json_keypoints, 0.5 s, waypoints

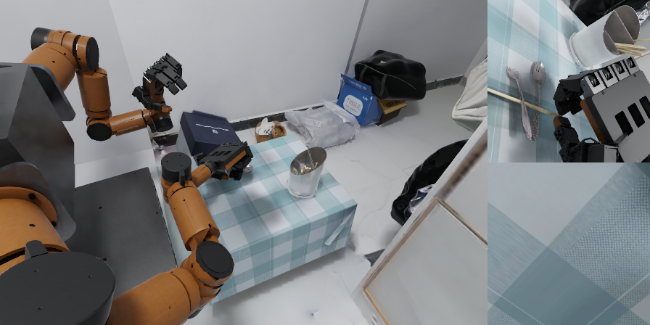R 481 -9 32, 13 -19 -97, -99 1 -13, 9, tips -95 -83 139, -82 -93 138, -53 -102 134, -37 -90 43, -19 -109 35. L 340 167 305, 29 -82 -50, 59 -26 77, 84, tips -95 67 155, -127 154 153, -103 174 151, -37 90 43, -19 109 35. Camera 223 -673 794, 30 65 -70, 91 -42 0
{"right": {"points": [465.8, 13.6, 149.0, 495.6, -8.8, 34.0, 466.6, -8.5, 30.2], "thumb": [-95.2, -83.0, 139.3], "index": [-81.7, -93.3, 137.7], "middle": [-53.0, -102.4, 134.4], "ring": [-37.0, -90.1, 42.6], "little": [-18.8, -108.8, 34.7]}, "left": {"points": [305.7, 265.3, 365.5, 371.0, 153.7, 345.4, 309.6, 181.0, 265.5], "thumb": [-95.5, 66.9, 155.0], "index": [-126.9, 153.9, 152.5], "middle": [-103.0, 174.3, 150.7], "ring": [-36.6, 90.4, 42.9], "little": [-18.8, 109.4, 34.7]}}

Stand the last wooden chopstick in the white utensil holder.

{"right": {"points": [468.1, 24.1, 185.0, 495.6, -24.6, 77.9, 467.6, -25.1, 74.7], "thumb": [-95.4, -83.2, 139.1], "index": [-82.0, -93.6, 137.8], "middle": [-53.0, -102.5, 134.5], "ring": [-37.1, -90.2, 42.3], "little": [-19.1, -109.2, 34.7]}, "left": {"points": [305.6, 265.2, 365.5, 370.8, 153.6, 345.3, 309.7, 180.8, 265.7], "thumb": [-94.7, 67.8, 154.2], "index": [-127.2, 154.2, 152.4], "middle": [-103.6, 175.0, 150.5], "ring": [-36.6, 90.4, 43.0], "little": [-18.8, 109.4, 34.8]}}
